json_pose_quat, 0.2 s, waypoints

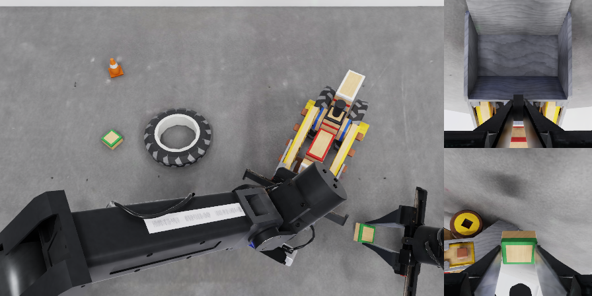R 218 -255 64, 39 60 -70, -92 19 -34, 30. L 300 -140 95, 63 -35 -69, 49 87 0, 9. Camera -3 2 716, 51 0 -86, 1 -100 1
{"right": {"position": [0.218, -0.255, 0.064], "rotation": [0.376, -0.628, 0.674, 0.097], "gripper": 0.030}, "left": {"position": [0.300, -0.140, 0.095], "rotation": [0.381, 0.232, 0.890, -0.097], "gripper": 0.009}}

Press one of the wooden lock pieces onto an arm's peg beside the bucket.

{"right": {"position": [0.239, -0.256, 0.071], "rotation": [0.466, -0.619, 0.627, 0.083], "gripper": 0.000}, "left": {"gripper": 0.000}}
